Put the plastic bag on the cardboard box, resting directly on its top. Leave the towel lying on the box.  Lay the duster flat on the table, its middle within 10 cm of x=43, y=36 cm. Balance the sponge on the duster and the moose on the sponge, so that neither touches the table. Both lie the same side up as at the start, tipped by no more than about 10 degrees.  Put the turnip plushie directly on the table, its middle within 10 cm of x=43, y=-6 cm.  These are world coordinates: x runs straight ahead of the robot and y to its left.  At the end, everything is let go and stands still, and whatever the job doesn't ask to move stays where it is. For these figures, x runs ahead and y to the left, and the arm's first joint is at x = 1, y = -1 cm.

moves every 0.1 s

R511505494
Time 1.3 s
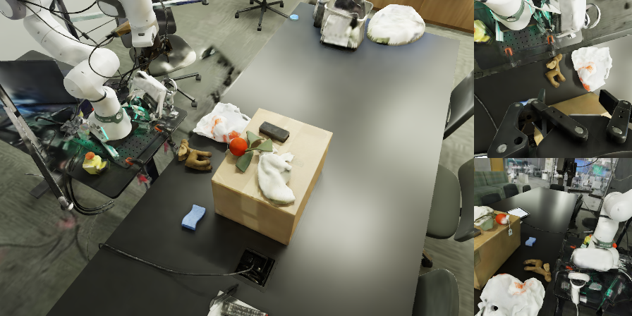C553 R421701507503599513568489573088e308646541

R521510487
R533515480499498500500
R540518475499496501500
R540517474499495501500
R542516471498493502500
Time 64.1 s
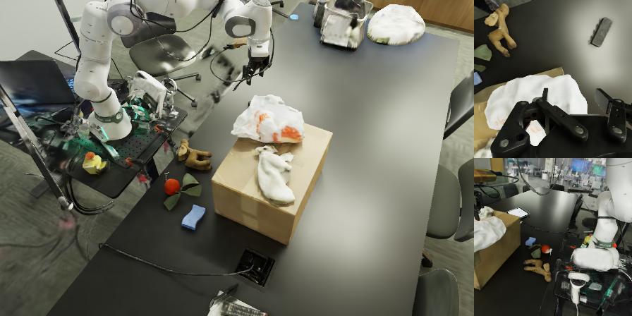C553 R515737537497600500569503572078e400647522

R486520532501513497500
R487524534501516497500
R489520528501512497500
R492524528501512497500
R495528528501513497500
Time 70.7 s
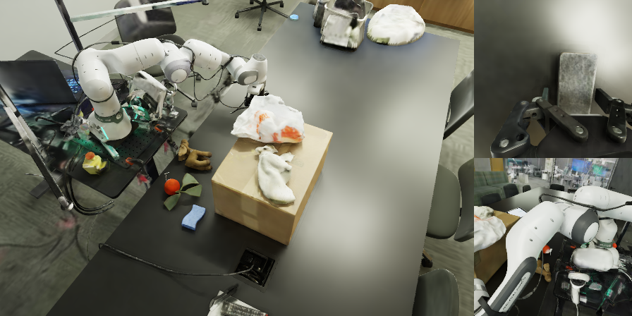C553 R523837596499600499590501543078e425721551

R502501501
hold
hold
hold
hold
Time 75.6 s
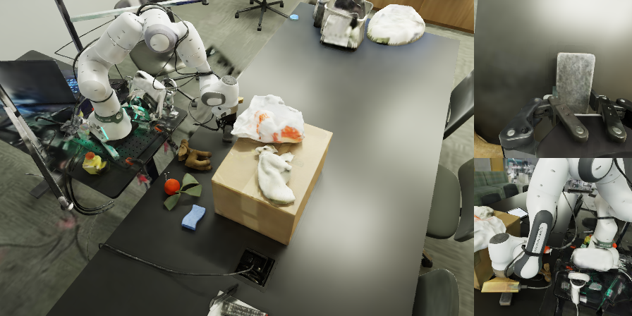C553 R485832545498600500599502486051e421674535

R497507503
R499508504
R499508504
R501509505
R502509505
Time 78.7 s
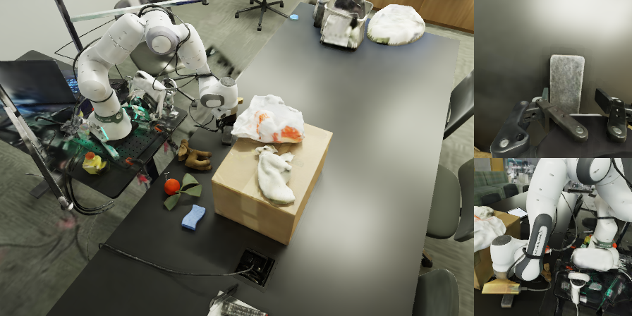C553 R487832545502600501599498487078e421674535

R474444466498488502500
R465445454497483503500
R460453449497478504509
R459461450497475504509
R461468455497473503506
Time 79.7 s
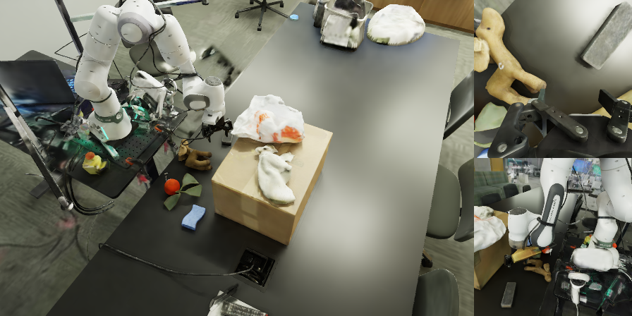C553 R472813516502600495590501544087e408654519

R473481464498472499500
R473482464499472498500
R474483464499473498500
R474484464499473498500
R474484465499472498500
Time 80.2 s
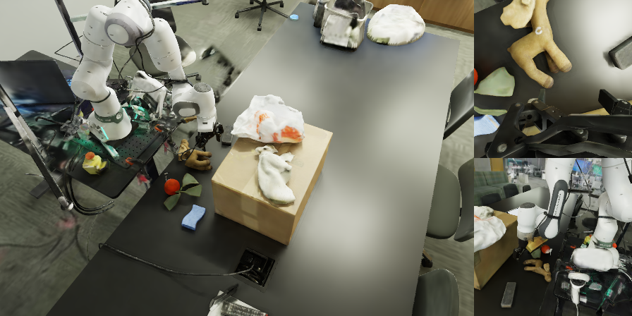C553 R465810501505600494570501571087e404650511

R475485467499472497500
R475485467499472497500
R475486468499472497500
R476487468500472497500
R477487468500472497500
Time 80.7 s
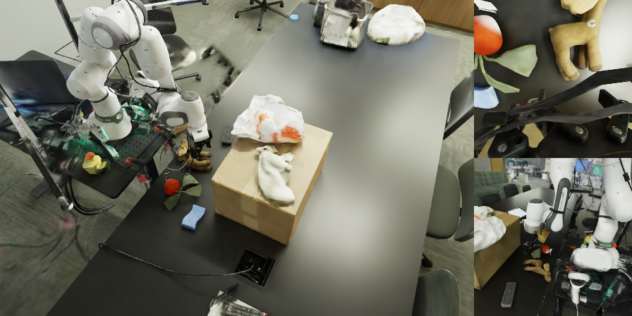C553 R457809488509599495541501591087e399648501

R478487467500473497500
R479488466500473497500
R480489466500472497500
R481489466500472496500
R482490465499472496500
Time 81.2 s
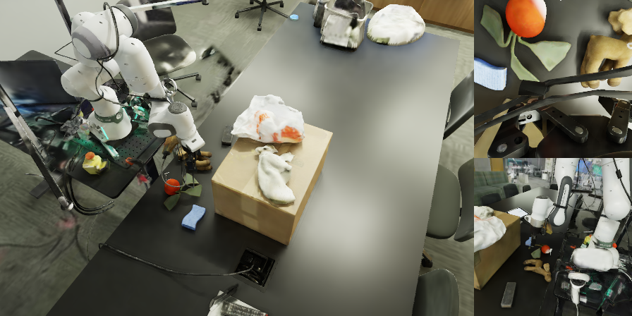C553 R451808475512599499511500599087e392648488

R483492465499472496500
R484494465500472497500
R485497465500472497500
R486500463500472498500
R489502460500472498500
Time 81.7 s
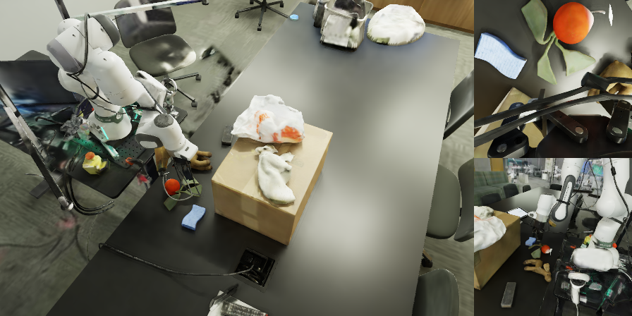C553 R445806461517599504474500596087e377649472

R493503459501472499500
R497504458501472499500
R500504457501472498500
R503505456501472498500
R506508454501473498500
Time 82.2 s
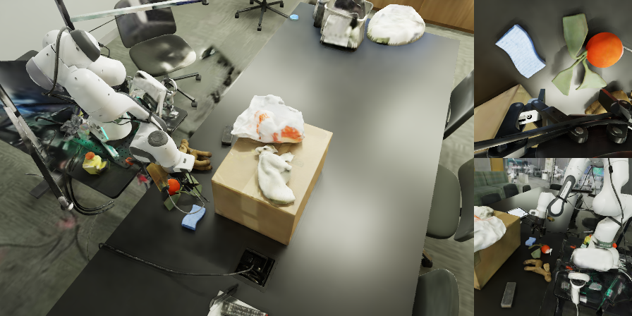C553 R442807448516598510445500584087e364655461

R508510452502474498500
R509509460502480498500
R512512462501484498500
R514513465501487499500
R514513466501489500500
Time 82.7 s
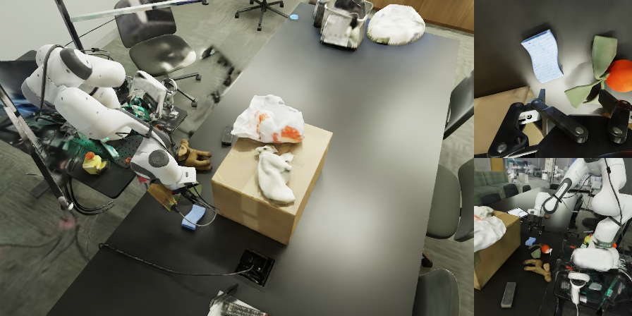C553 R444811434515598516426500567087e358666451

R513512468500491500500
R510509475500493500500
R508510481500495501500
R506510485499497501500
R505509487499498502500
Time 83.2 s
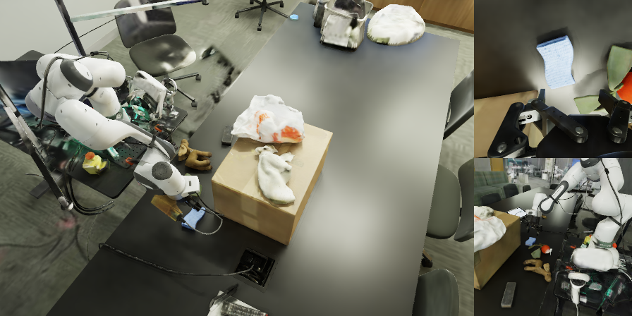C553 R448816427515597519421501561087e358674446

R503509487499498502500
R501510487498498502500
R500510486498498502500
R499510487498498503500
R499508488498498503500
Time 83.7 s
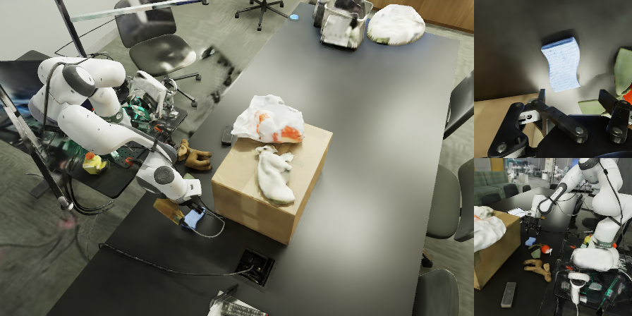C553 R449819425515597519420501560087e359677444

R499505489498499503500
R498503490498499502500
R497501491498499502500
R496501492498499503500
R496500492498499503500
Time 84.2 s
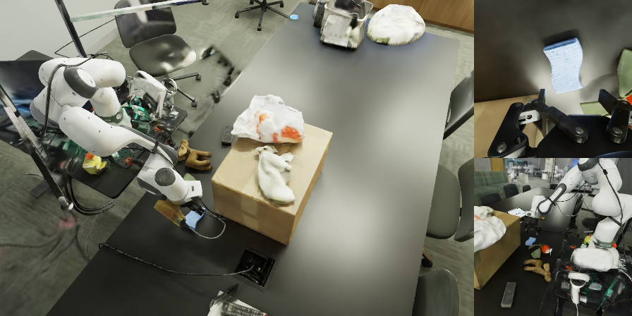C553 R450820424515597519420501560087e360679444

R495500492498499503500
R496500493
R497500496
R498500498
hold
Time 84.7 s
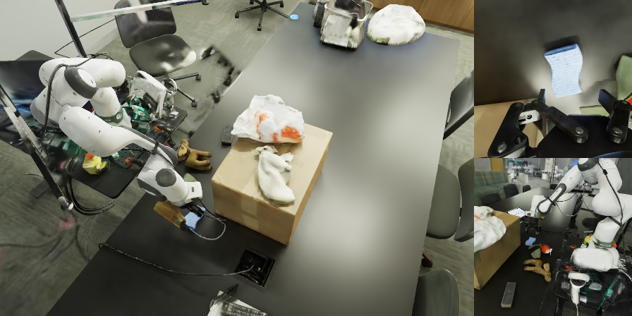C553 R449820422513597518419500559087e360679444

hold
hold
hold
hold
hold
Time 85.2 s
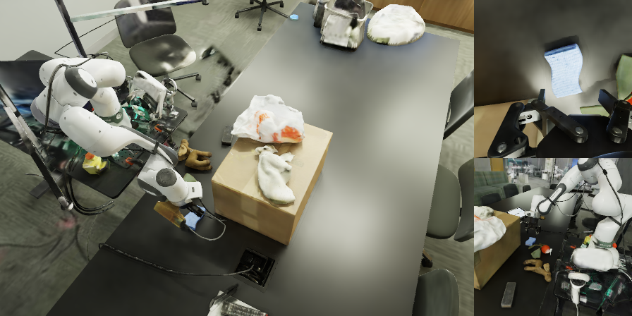C553 R449820422513598518419500559087e361679444

R500512500
R500523499500501500500
R502523499
R506527499
R509527498500502497500
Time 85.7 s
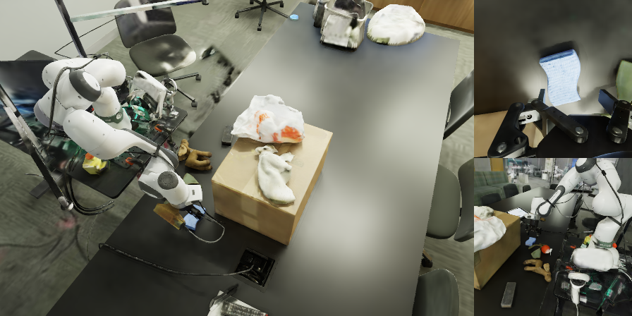C553 R447826422510598518420497559087e363681443

R510527498500502496500
R510525498500502496500
R510520499500502496500
R509517499500501496500
R509514499500501496500
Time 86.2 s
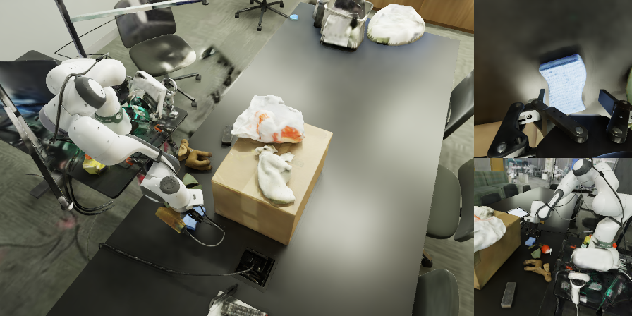C553 R447832422510598518420497560087e365686441

R508514499500501496500
R508514500500501496500
R508515500500501496500
R508514501500501496500
R508511501500501496500
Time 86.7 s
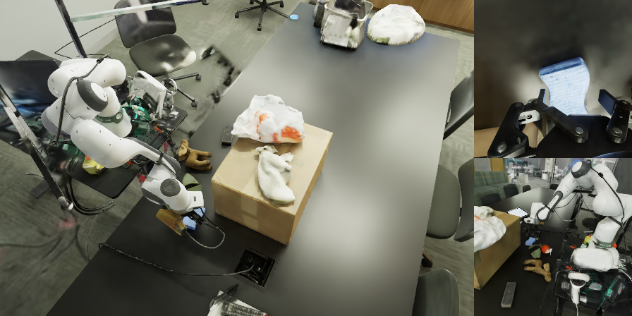C553 R447835422510598518420497560087e366689441

R508508501500501496500
R508506500500501496500
R508505500500501496500
R506505501500500497500
R504504501
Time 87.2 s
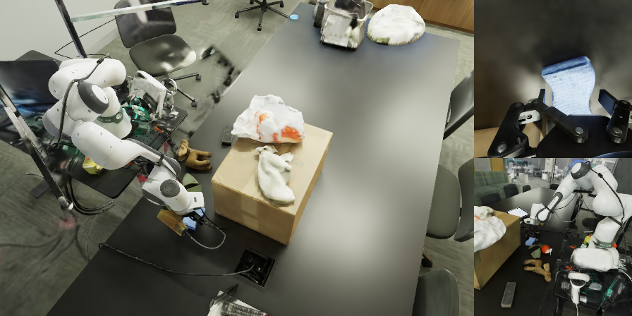C553 R449837422512598518421499561087e366690440

R502502501
hold
hold
hold
hold
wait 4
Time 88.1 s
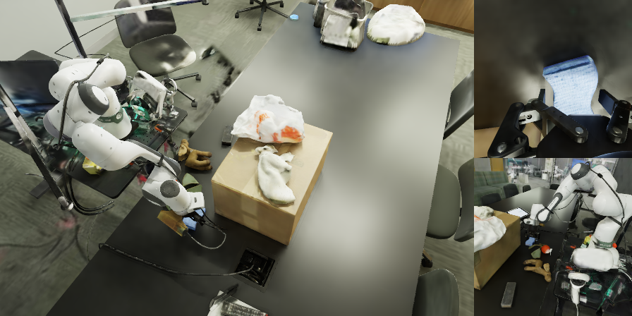C553 R450837422513598518421500561087e366691440

hold
hold
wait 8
R499499500500500500460
R499499500500500500460
R499500501500500500460
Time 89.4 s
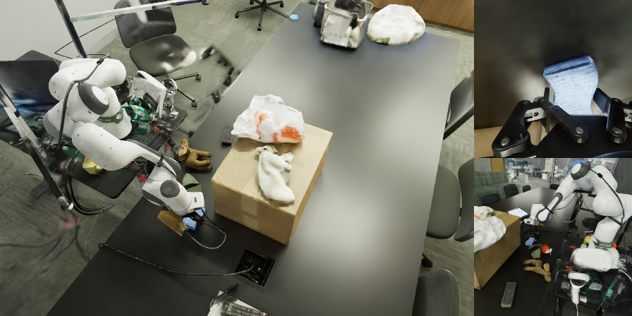C553 R450837422513598517420500561069e366691440

R499500501500500500460
R499500501500500500460
R499500501500500500460
R499500501500500500460
R499500501500500500460
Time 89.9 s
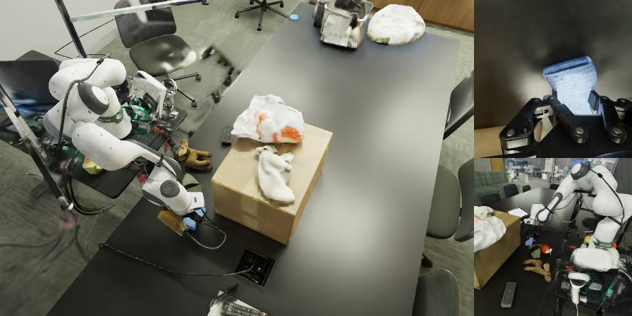C553 R450837422513598517420500561052e366691440

R499500501500500500460
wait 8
R500488500
R500475500
R494456500
R489440502
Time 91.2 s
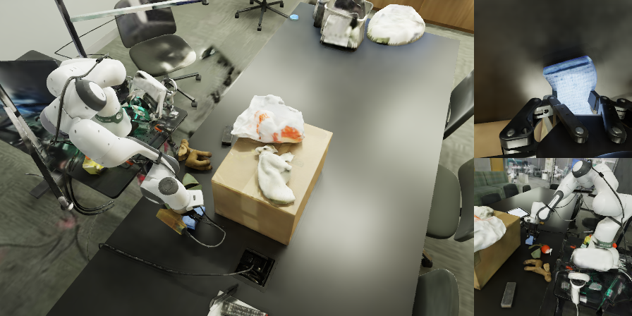C553 R449831421514598516420502560052e364686442

R481434511
R473433520
R473443536502500503490
R476453548502499503490
R485466555502499503490
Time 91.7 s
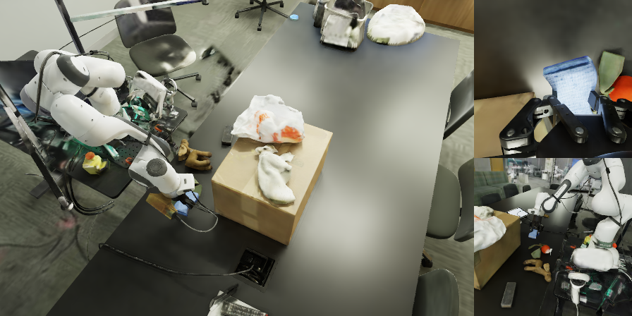C553 R442812429514598517420501560052e356669448

R494474555502499502490
R502479553
R505484535
R508487533499499499490
R512488533499497499490
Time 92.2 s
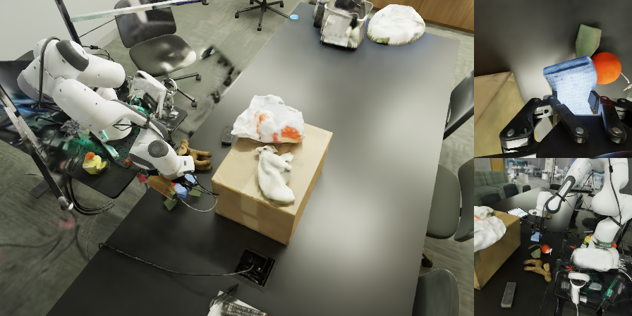C553 R440808446512597519418499557052e357660455

R516489540499496499490
R515489530499497499490
R517490530498496500490
R518491531498495499490
R520492537498494499490
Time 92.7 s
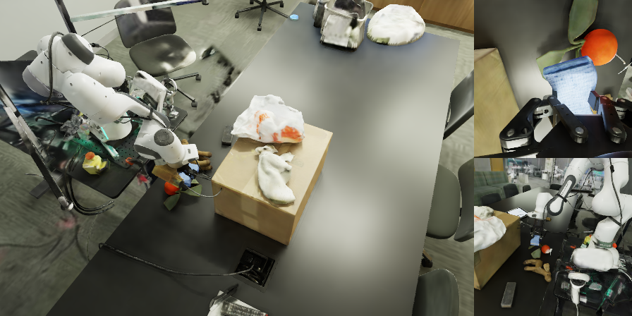C553 R443807461510597521414498552052e361658457

R518492528498496499490
R519493529497496499490
R521494530497495499490
R523495536497494499490
R520495526497495499490
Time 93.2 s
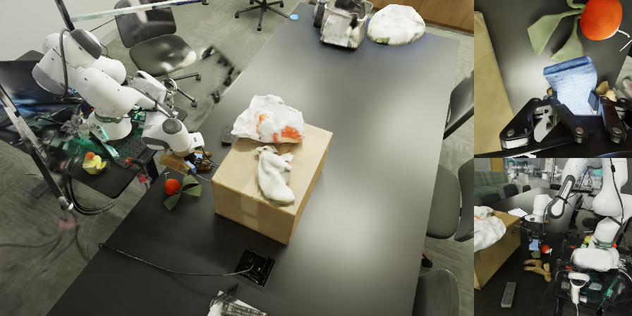C553 R446807476509597522411497545052e368656460

R520496527497495499490
R521497527497495498490
R523498533497495498490
R521498525497496498490
R522499527497497498490
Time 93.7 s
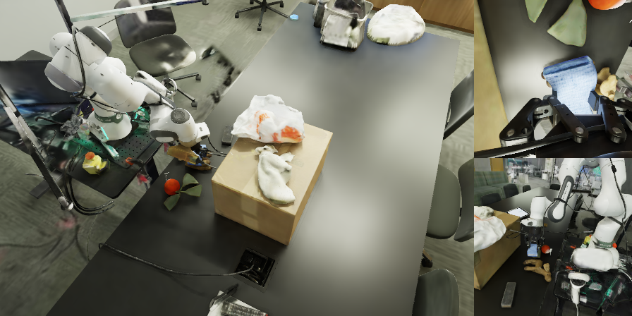C553 R450808489507597522408498539052e376656463

R524499529497498498490
R526500534498498498490
R523499526
R525499528
R527500529
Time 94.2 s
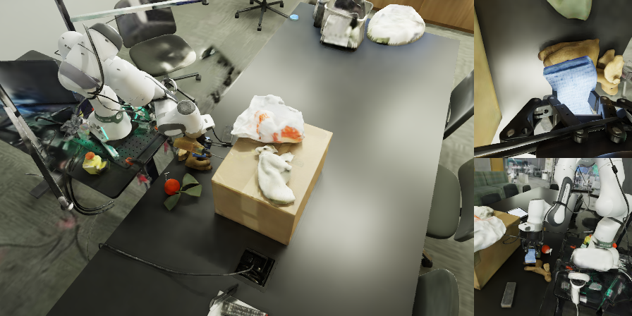C553 R454809502506597523407498536052e384656468

R531502534498501498490
R528501525497501498490
R531502527498501498490
R533502529
R536504534
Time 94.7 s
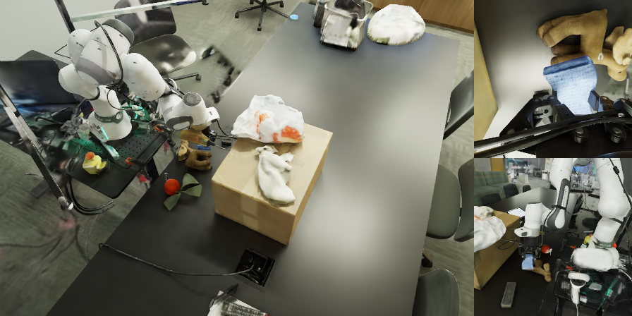C553 R459810514507597521407498537052e393657474

R532503527
R533506530
R535508533
R538511538
R534510531
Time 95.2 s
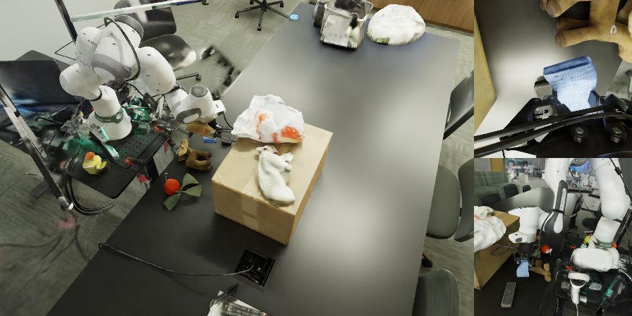C553 R466810526507598520407499536052e401658481

R536512533
R538514534
R541517538
R534515531
R535520531
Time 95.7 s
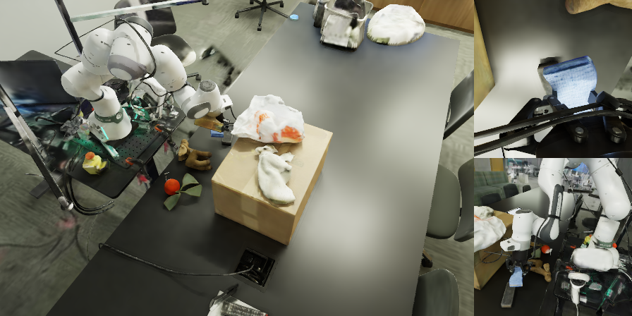C553 R474813537508598521407500536052e409663487

R535523528
R535524527
R531528523
R525530518
R520530512
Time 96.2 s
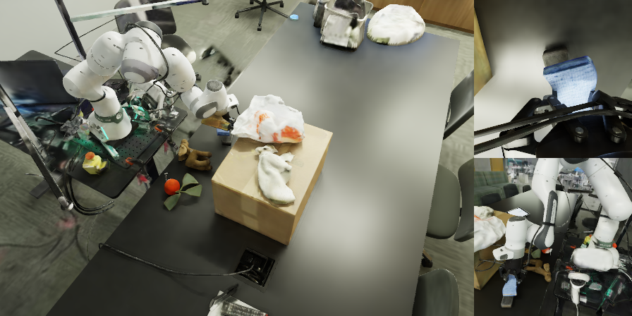C553 R481819544508597521407500536052e416669491

R517525509
R515522507
R514519507
R512518506
R512518507
